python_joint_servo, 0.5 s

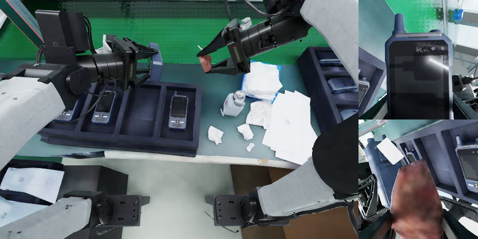R joints 0 102 95 -80 -56 31, 336 -71 232, 3 83 -56, -47 -48 -74, 42. L joints -4 77 52 -12 45 -71, 354 67 208, 52 -74 -43, 37 -26 89, 54. Camera 47 -3 546, 40 -1 -92, 0 -100 1
right.servo_j([0.003, 1.788, 1.659, -1.389, -0.974, 0.534])
right.gripper.move(0.042)
left.servo_j([-0.076, 1.342, 0.914, -0.215, 0.777, -1.241])
left.gripper.move(0.054)

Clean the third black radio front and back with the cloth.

right.servo_j([0.064, 1.750, 1.689, -1.404, -0.685, -0.118])
right.gripper.move(0.000)
left.servo_j([-0.187, 1.280, 1.115, -0.789, 0.329, -0.507])
left.gripper.move(0.013)
